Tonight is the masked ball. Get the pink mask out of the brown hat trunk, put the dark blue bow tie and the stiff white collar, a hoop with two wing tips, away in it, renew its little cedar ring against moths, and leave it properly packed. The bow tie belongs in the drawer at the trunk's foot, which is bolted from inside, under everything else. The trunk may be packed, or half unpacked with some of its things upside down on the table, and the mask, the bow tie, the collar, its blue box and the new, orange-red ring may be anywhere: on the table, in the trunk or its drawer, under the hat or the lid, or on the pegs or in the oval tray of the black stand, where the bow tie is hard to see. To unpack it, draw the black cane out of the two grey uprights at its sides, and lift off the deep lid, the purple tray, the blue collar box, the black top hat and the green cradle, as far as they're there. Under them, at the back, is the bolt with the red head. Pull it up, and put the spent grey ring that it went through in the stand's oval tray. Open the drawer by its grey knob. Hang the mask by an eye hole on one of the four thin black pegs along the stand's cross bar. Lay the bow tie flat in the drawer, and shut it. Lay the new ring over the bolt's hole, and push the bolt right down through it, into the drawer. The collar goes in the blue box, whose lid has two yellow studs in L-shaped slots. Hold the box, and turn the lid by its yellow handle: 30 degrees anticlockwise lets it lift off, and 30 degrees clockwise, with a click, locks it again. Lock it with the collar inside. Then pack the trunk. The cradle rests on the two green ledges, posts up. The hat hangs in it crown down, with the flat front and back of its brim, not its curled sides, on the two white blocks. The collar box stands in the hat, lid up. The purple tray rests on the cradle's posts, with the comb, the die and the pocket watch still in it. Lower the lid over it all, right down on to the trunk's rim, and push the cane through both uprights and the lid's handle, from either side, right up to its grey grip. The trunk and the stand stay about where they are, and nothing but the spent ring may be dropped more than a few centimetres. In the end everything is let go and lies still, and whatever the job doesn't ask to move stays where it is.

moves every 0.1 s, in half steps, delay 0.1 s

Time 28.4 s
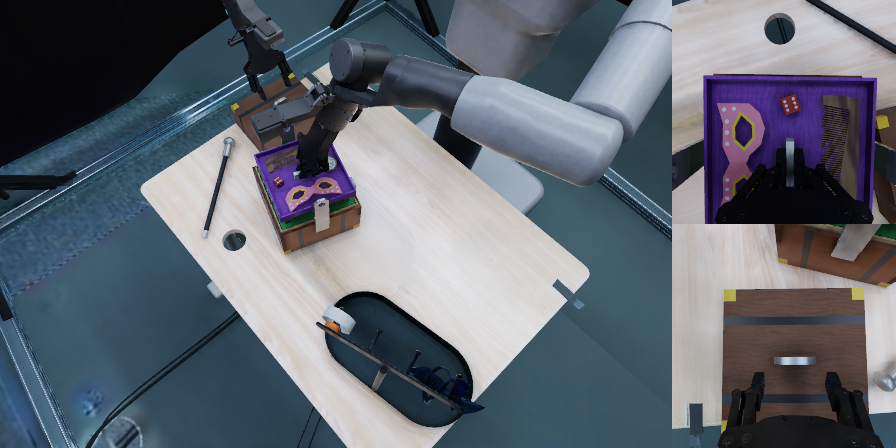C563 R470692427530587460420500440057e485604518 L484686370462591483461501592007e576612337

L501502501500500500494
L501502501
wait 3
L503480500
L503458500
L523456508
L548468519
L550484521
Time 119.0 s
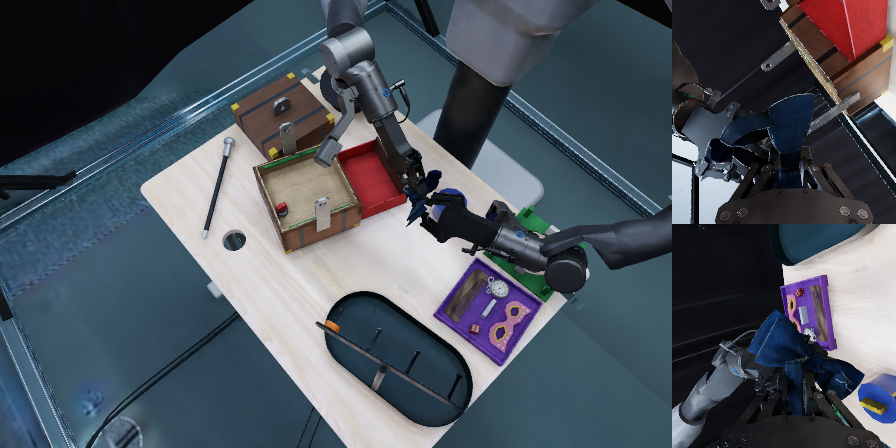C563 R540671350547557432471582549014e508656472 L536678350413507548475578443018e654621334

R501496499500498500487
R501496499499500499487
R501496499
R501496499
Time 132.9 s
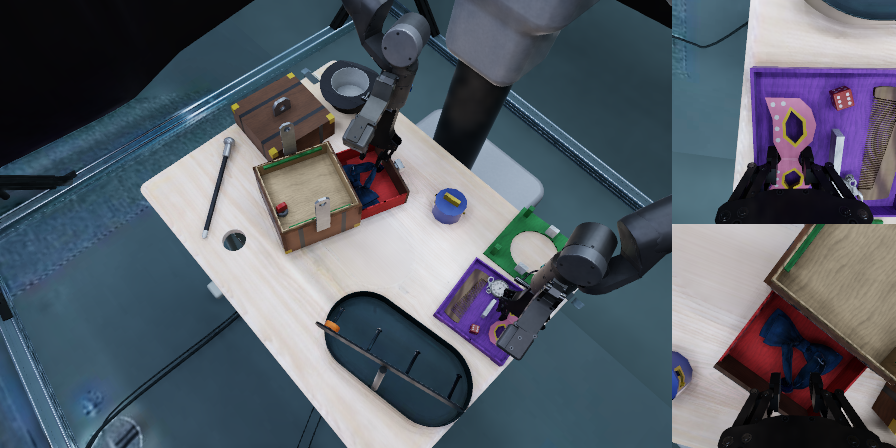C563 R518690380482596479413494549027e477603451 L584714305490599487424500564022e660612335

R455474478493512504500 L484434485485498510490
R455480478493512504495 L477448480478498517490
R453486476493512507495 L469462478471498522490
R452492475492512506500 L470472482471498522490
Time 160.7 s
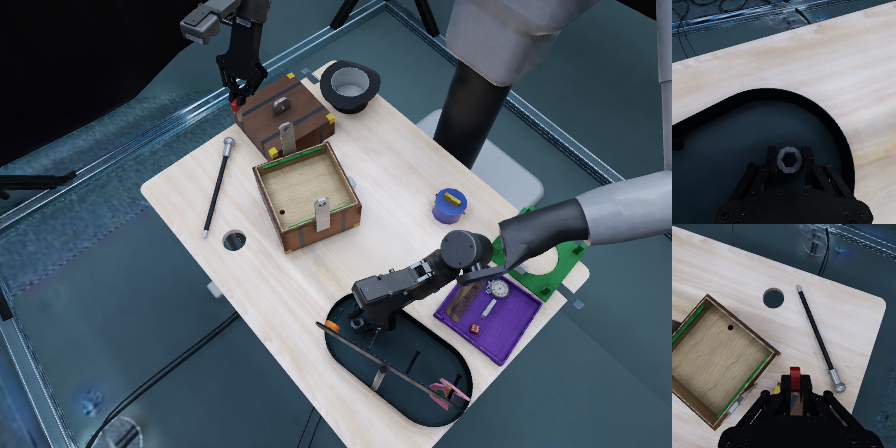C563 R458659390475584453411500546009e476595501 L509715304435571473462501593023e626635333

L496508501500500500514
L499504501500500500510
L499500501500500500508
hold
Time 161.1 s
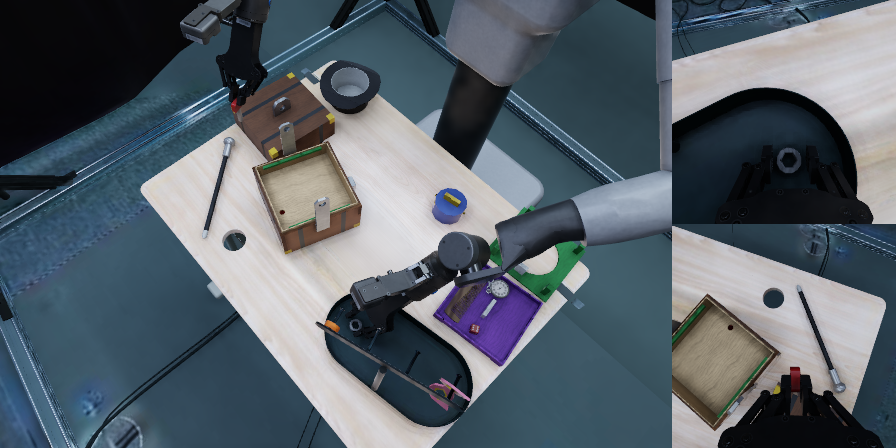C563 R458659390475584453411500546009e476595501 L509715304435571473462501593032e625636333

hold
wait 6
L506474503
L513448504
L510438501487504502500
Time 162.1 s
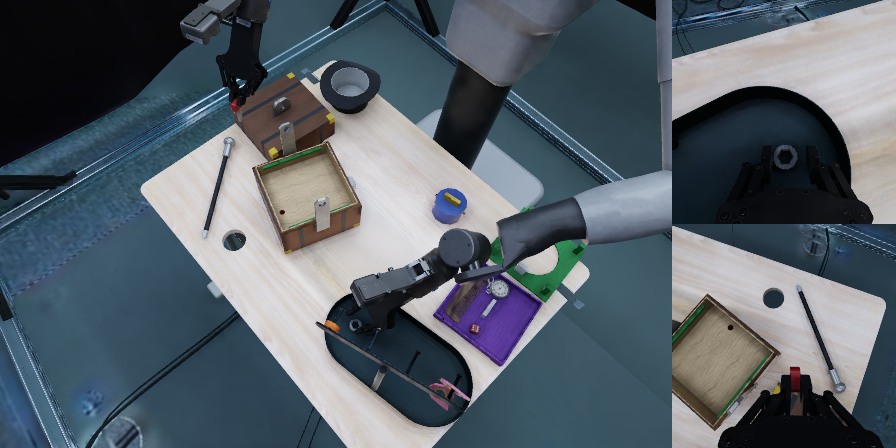C563 R458659390475584453411500546009e476595501 L510711305436572473462501593032e627635333

L504444499476506502500
L499460504470508499500
L497470503466508498500
L496474504465510499500
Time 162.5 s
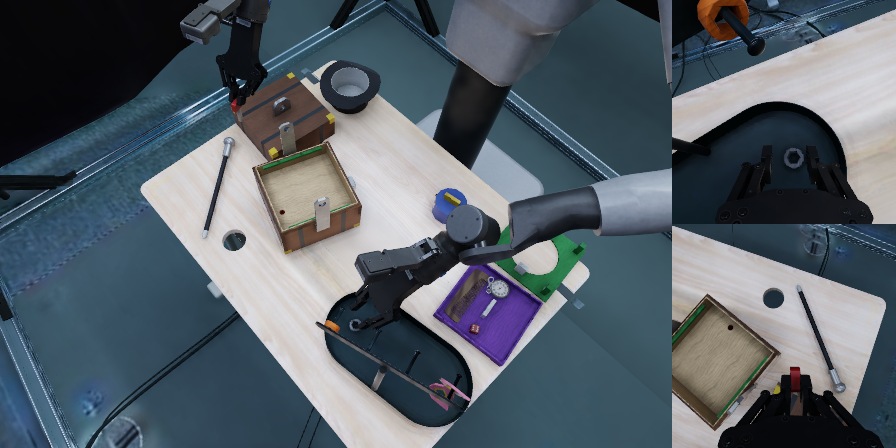C563 R458659390475584453411500546009e476595501 L510702304434564460467524591032e630632331

L496474504465510499500
L496476504465510499500
L496476504463510498500e499510507
L494476506463508498500e499512507
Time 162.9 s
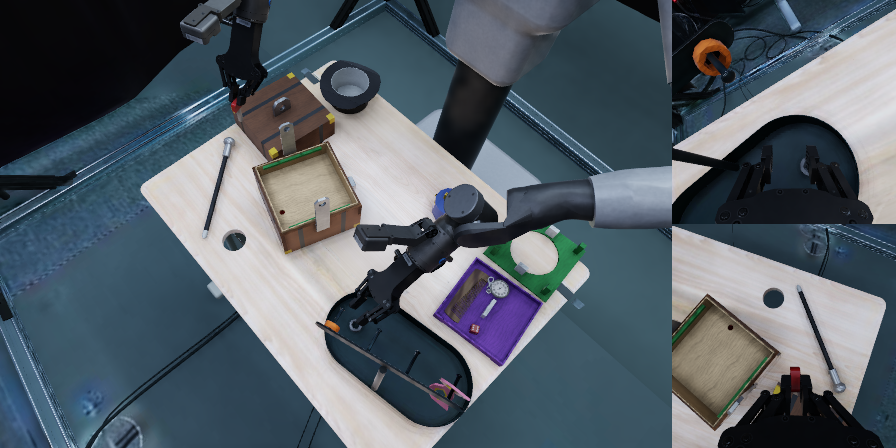C563 R458659390475584453411500546009e476595501 L510697304432553450473546585032e630632332

L493478507466508498500
L493480507466510498500
L494478506465510499500
L496478504463510498500
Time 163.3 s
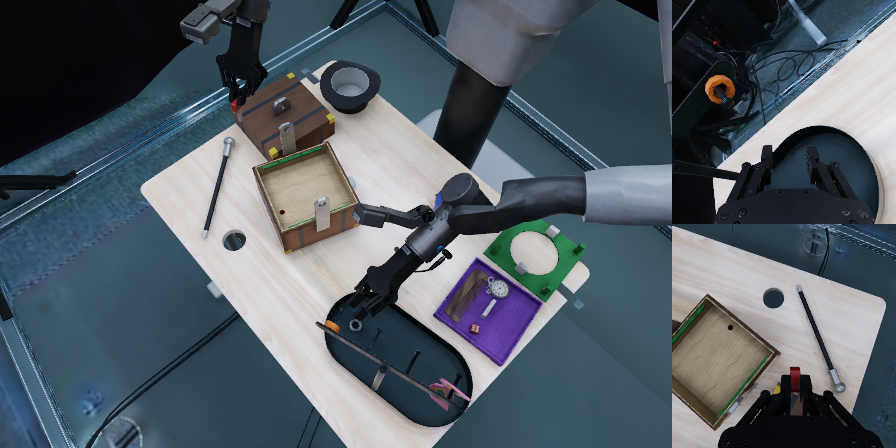C563 R458659390475584453411500546009e476595501 L508692305429540441478567571032e629634332

L496478504463508498500
L494478503463508498500
L494480503465508496500
L496478501465508496500
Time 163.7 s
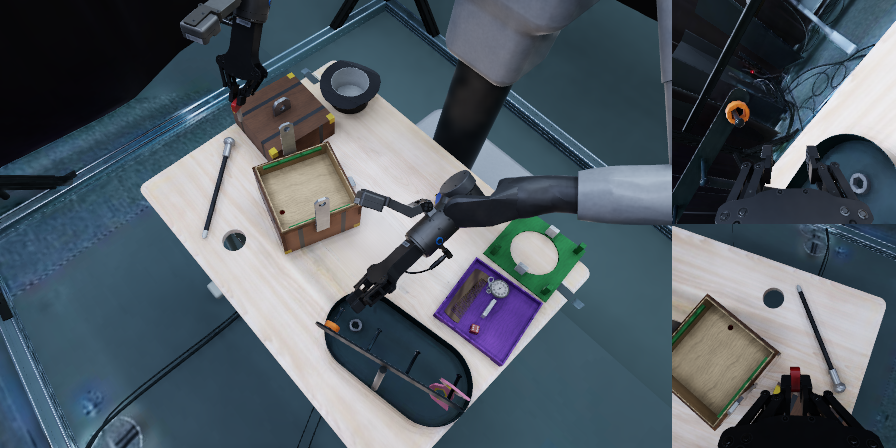C563 R458659390475584453411500546009e476595501 L507686305426524437484584552032e627634332

L496478501463508498500
L496478501463510498505e496506504
L494480500463510498505
L499482499466506498500
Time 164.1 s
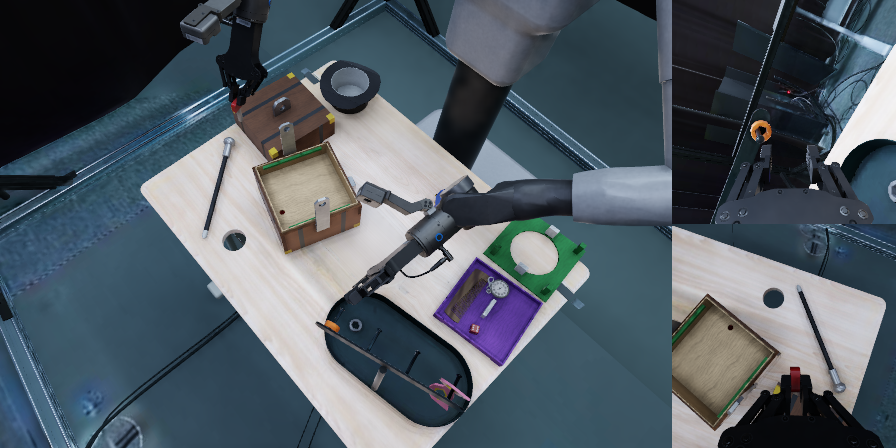C563 R458659390475584453411500546009e476595501 L506681306422508438487595528036e625634332

L497480500465506496500
L493478501463508498500
L494478500463510498500
L499488499479506499500
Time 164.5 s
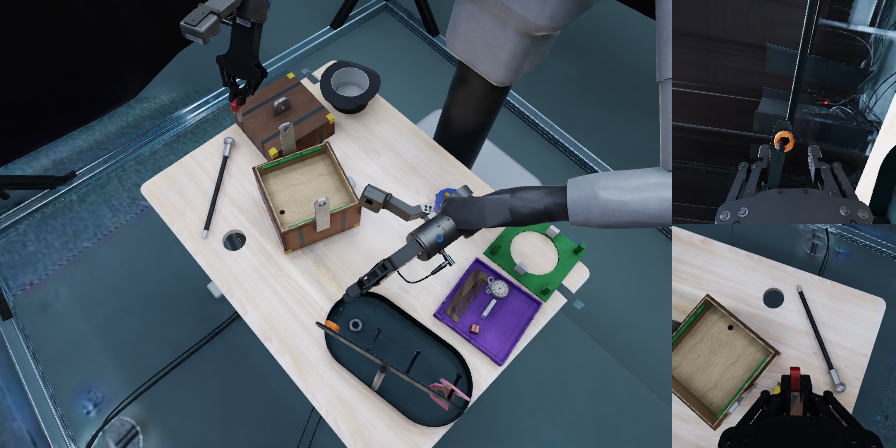C563 R458659390475584453411500546009e476595501 L505676307418493442490599503036e624634332

L501498496493500499500
hold
hold
hold
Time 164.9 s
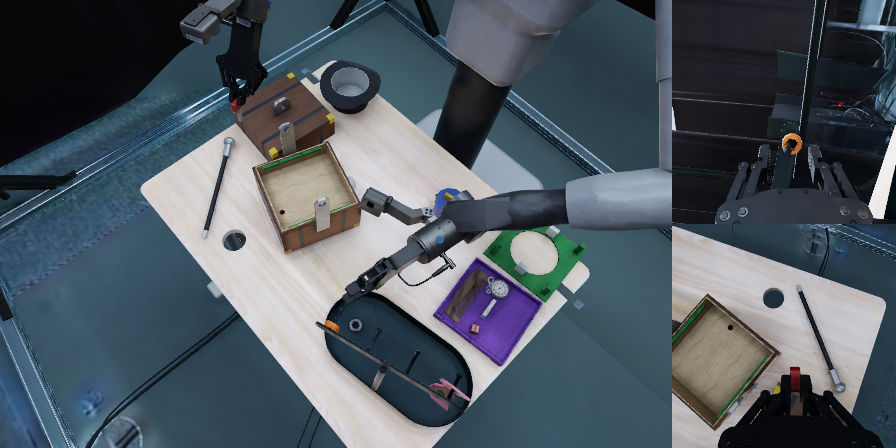C563 R458659390475584453411500546009e476595501 L505676306418492443490600500036e623634332

hold
L489500483
L477500469
L477498466
L481498470
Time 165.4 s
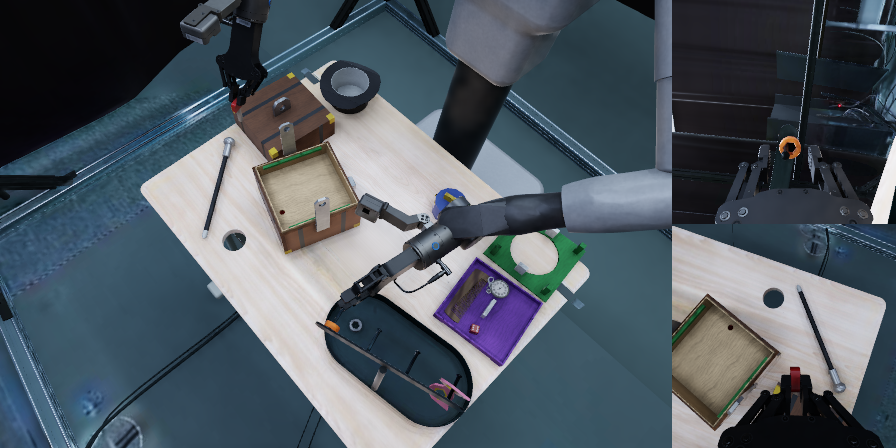C563 R458659390475584453411500546009e476595501 L502676302418492443491600500036e621634332

L486498475
L488496480
L491496486
L491496486
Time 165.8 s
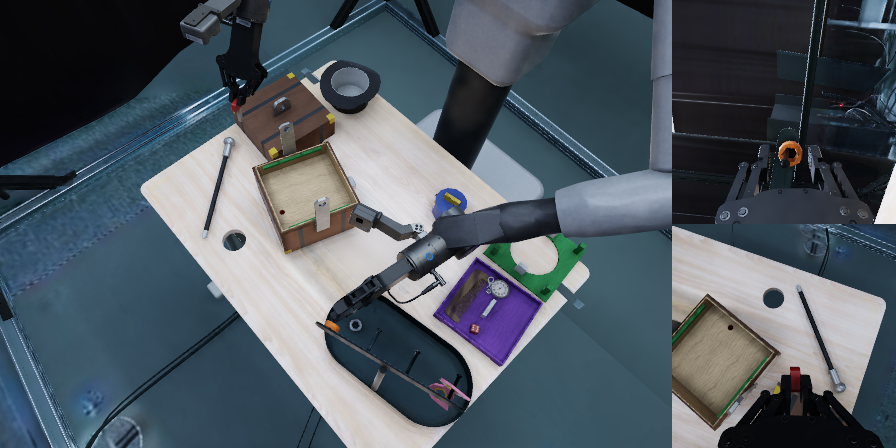C563 R458659390475584453411500546009e476595501 L500676298418492443491600499036e619634332

L491498486
L491496486
L491498486
L496498490501500501463
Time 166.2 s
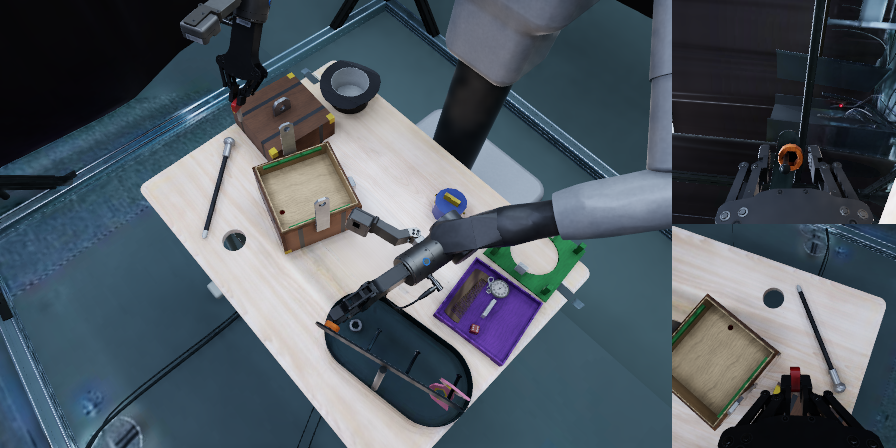C563 R458659390475584453411500546009e476595501 L498676296418492443491600500036e618634331

L499498496501500501463
L499498499500500500476
L499498499500500500477
L499498499500500500477
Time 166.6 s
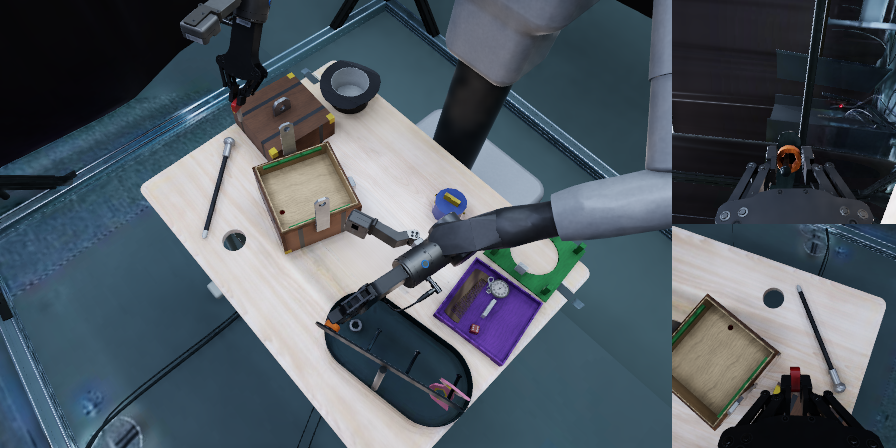C563 R458659390475584453411500546009e476595501 L498676295418492443490600500023e617634331

L500498500500500500477
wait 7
L503498503
L506496508
L507498510
L509500511
L510502513
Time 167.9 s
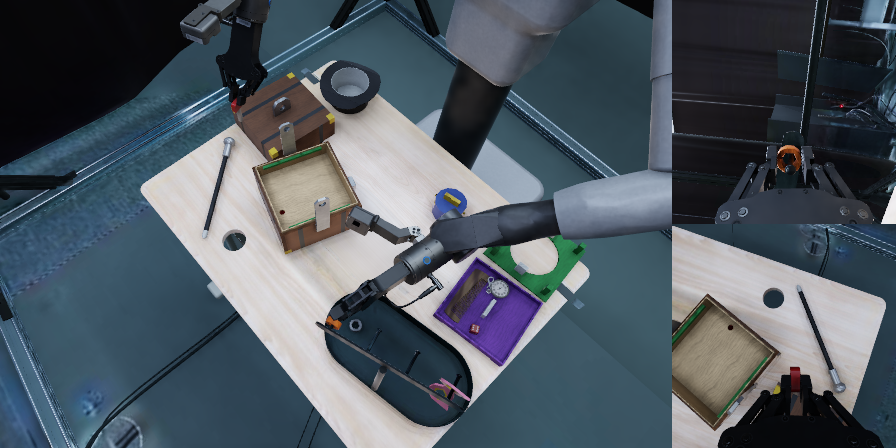C563 R458659390475584453411500546009e476595501 L499675297418492443490600500023e618633331

L507502513
L507504513
L509504514
L509504514
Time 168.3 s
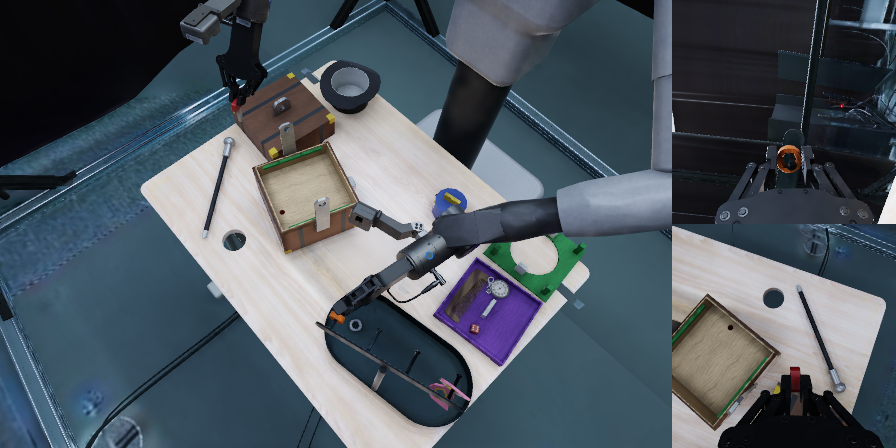C563 R458659390475584453411500546009e476595501 L500675299418492443490600500023e620633331

L509504514
L509504514
L507506513
L507504513
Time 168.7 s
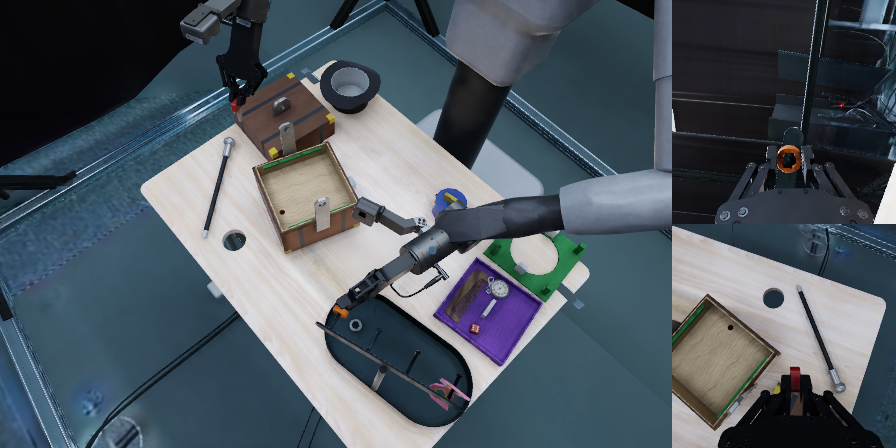C563 R458659390475584453411500546009e476595501 L502675301418492443490600500023e621634331

L509504514
L509504514
L509506514
L509504514
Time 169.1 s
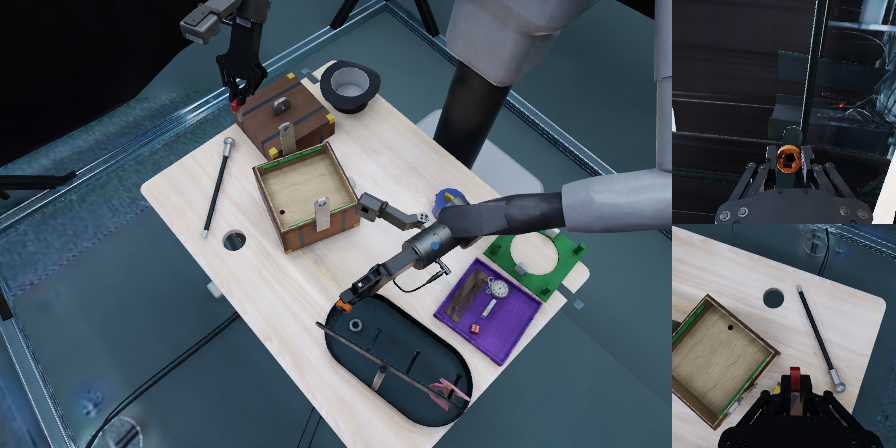C563 R458659390475584453411500546009e476595501 L503675304418492443490600500023e622634332

L507504513
L506504508
L504504504
L501504501
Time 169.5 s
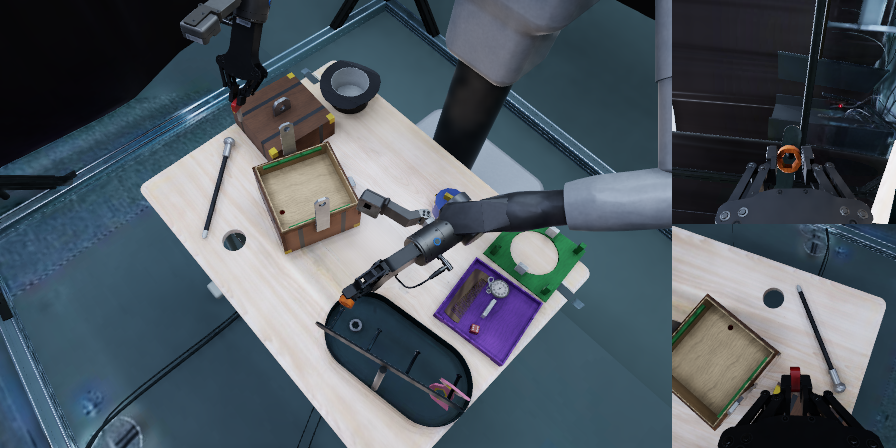C563 R458659390475584453411500546009e476595501 L504675305418492443490600500023e622634332

L501504501
L501504501
L501504501
L501504501
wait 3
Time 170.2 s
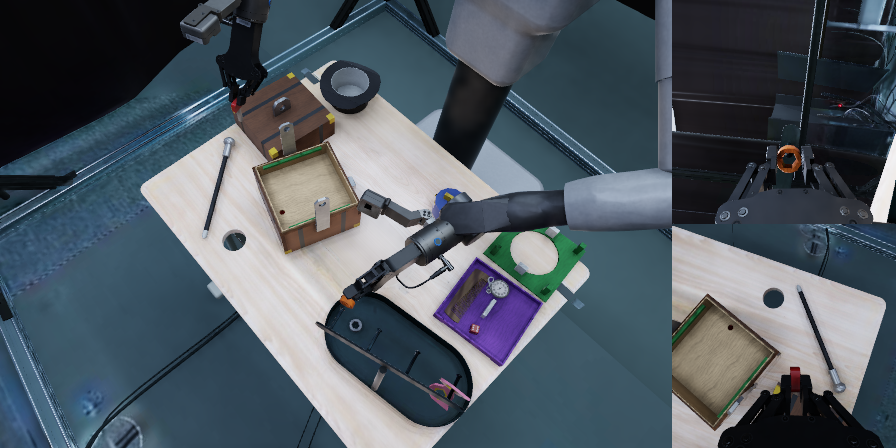C563 R458659390475584453411500546009e476595501 L504676305418492443490600500023e622634332

hold
L483492514516494498490
L466486529531488497490
L451470542538486501490
L451468539537486500490
L454470539538486498490
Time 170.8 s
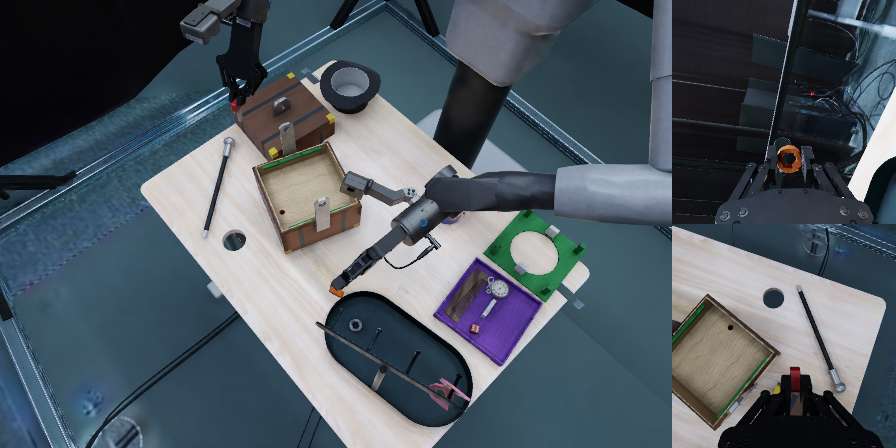C563 R458659390475584453411500546009e476595501 L497674312426513434493596526023e616636333

L457472539538486498490
L459476541537486500490
L461480543537486500490
L464486543538486498490
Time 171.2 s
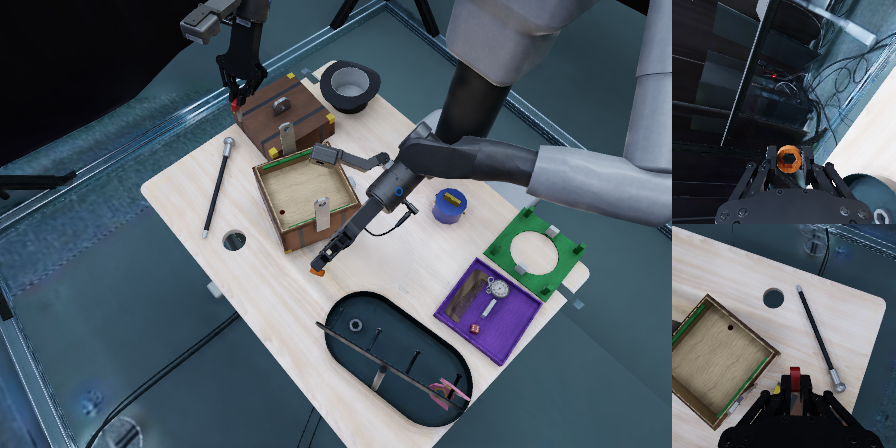C563 R458659390475584453411500546009e476595501 L490671318433530432492588547023e609640337

L465488544538486498490
L468492544538484498490
L471494544538484498490
L474496544538484498490
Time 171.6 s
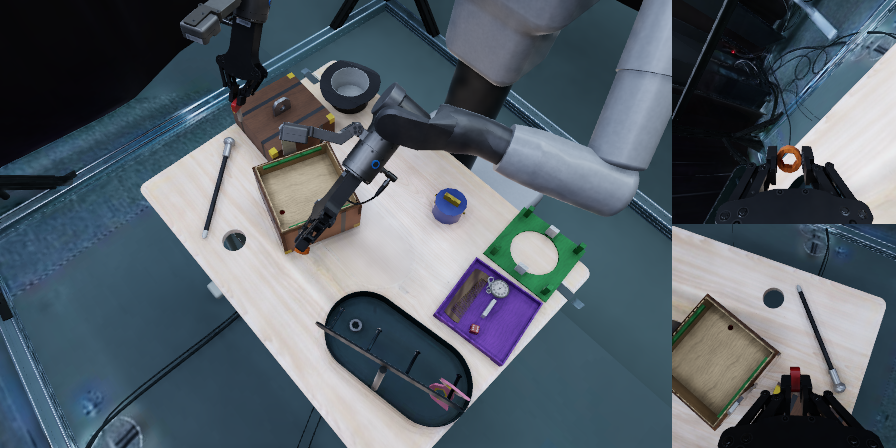C563 R458659390475584453411500546009e476595501 L484672328441551437487571570023e598643343

L472488537533486498490
L471492541534486497490
L474496541535484498490
L474498541535484498490
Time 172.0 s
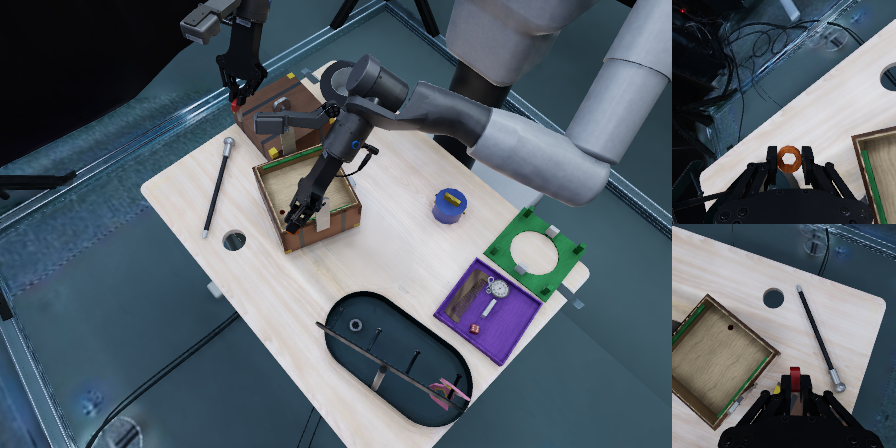C563 R458659390475584453411500546009e476595501 L480672337449567446480552583023e587641347

L475508546537486497490e456492527
L479516547537486497490e461490523
L481520545537484497490
L486534548537484497490
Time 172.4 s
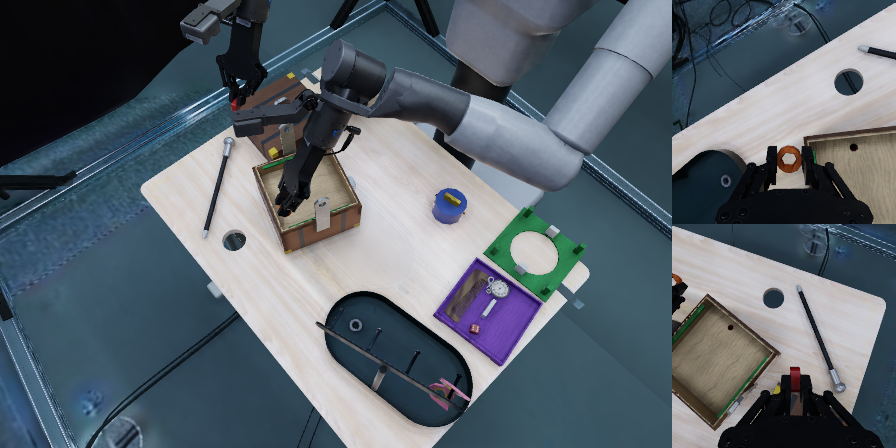C563 R458659390475584453411500546009e476595501 L475676348457583463471526592023e579640353

L492546551535484498490
L499538535523490497490e494486492
L499536530520494497490e497480480
L499532516514494497490
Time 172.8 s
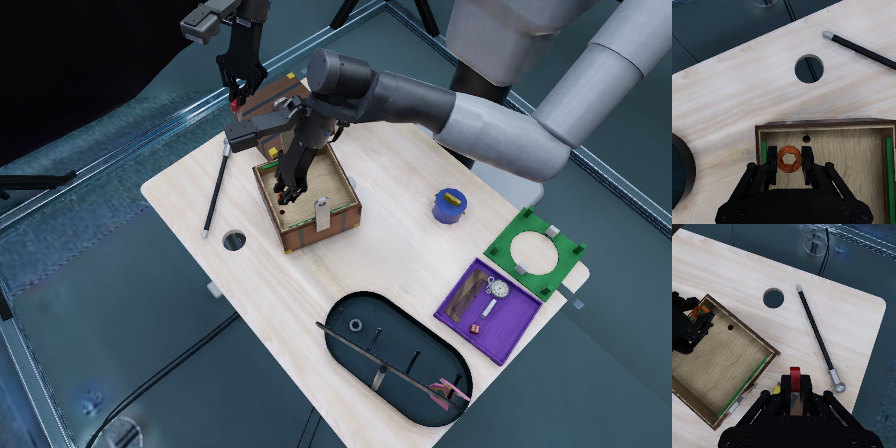C563 R458659390475584453411500546009e476595501 L475684356460588475465511593023e577640355

L502538521516492498490
L500532525516494498490
L500518514508498500490e498480479
L497514506e495470470
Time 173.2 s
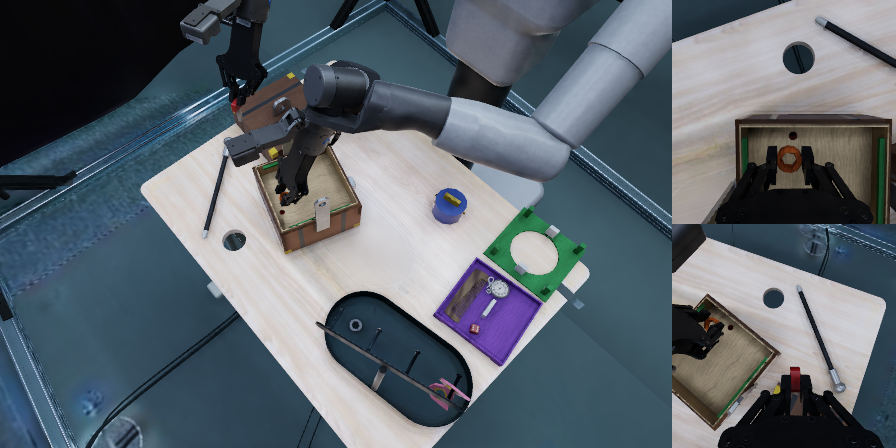C563 R458659390475584453411500546009e476595501 L475690361462591483462501592023e577639354

L497512492497500500490
L496516499
L497514500
L497512503503500500490e494480486
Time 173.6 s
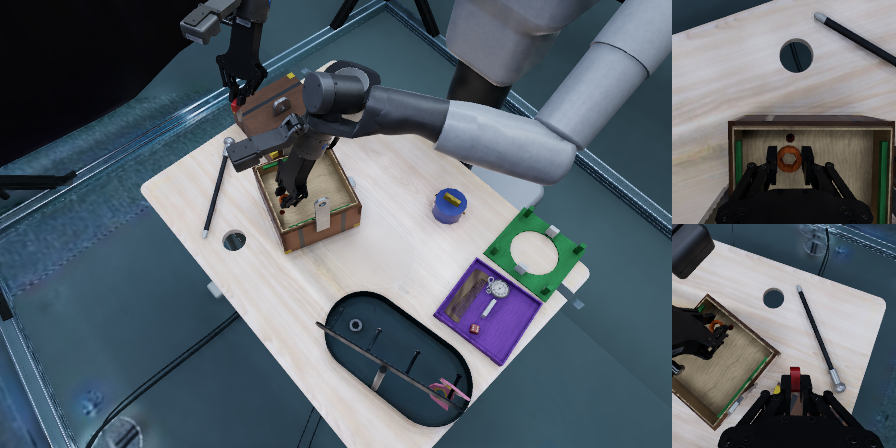C563 R458659390475584453411500546009e476595501 L474694360462591483461502592023e576636351

L496514504e493478485
L496512490
L499510496
hold
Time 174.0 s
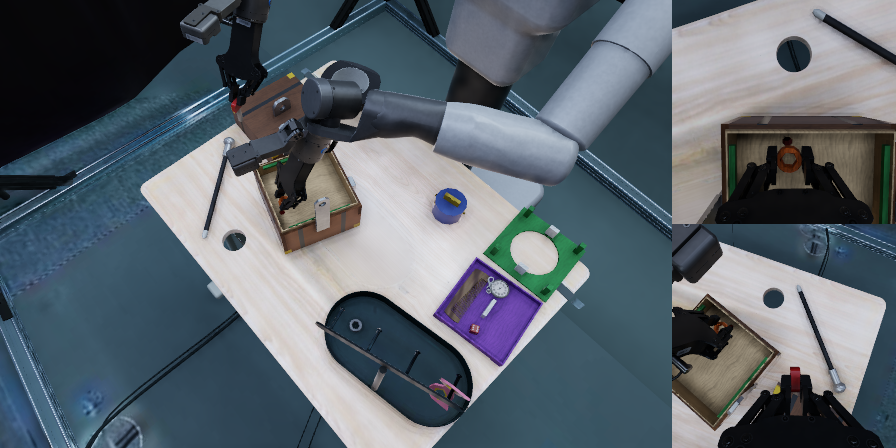C563 R458659390475584453411500546009e476595501 L474696359463591483461502592023e576634350

hold
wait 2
L493510499
L490518496501498499490
L491518497
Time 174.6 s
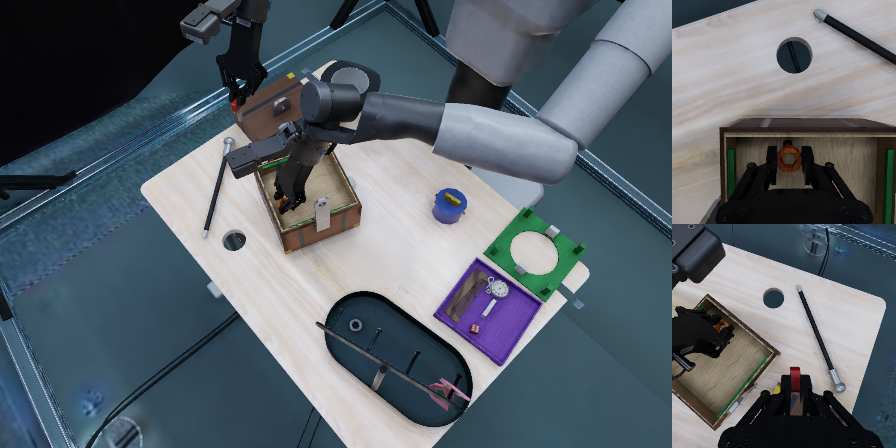C563 R458659390475584453411500546009e476595501 L473698359463591483461501592023e575634350

L493512499
L497512500
L499514501
L499516501e500494494
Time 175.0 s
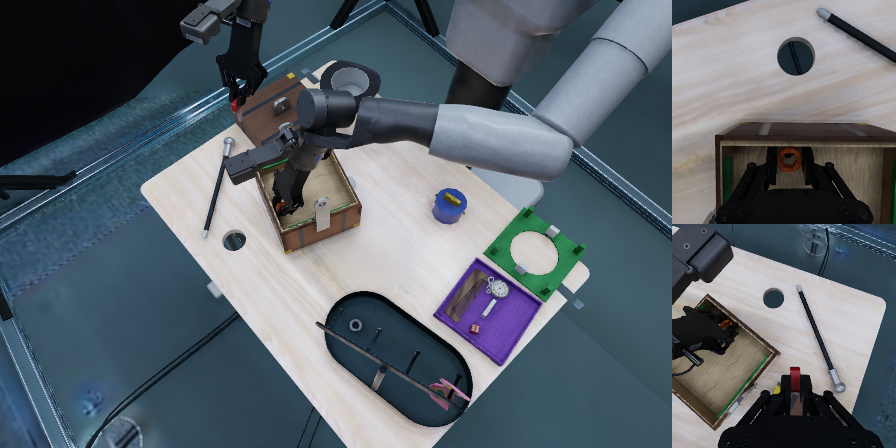C563 R458659390475584453411500546009e476595501 L472702359463591483460501592023e574634351

L500516503e499492493
L500506497499502501514
L501502496500500500510
L503500497500500500507
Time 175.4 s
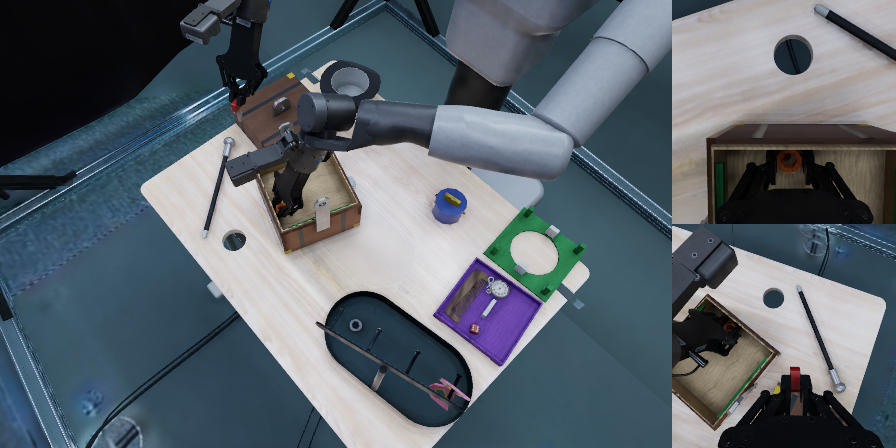C563 R458659390475584453411500546009e476595501 L472703359463591483461501592032e574633351

hold
hold
hold
hold
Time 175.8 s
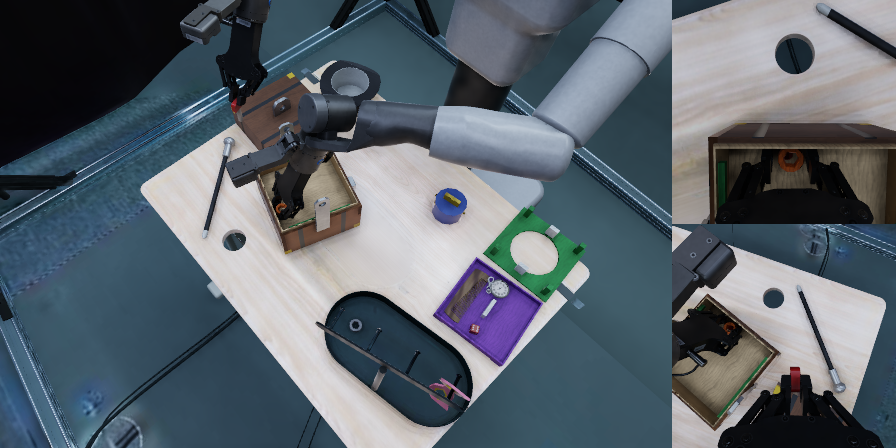C563 R458659390475584453411500546009e476595501 L472703359463591483461501592032e575633350

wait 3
L504476501
L510450504
L521436513500504500500
L531434517499508501500
L527450515499508501500
